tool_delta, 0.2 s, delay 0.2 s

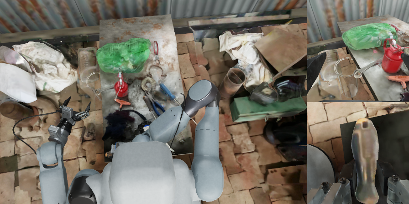R -193 1258 152, -50 86 -3, 3 4 100, 27. L -353 1047 398, 25 27 93, 96 2 -27, 101. Camera 1276, 0 94 34, 100 0 0

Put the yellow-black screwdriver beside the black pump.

R500500500500500500513
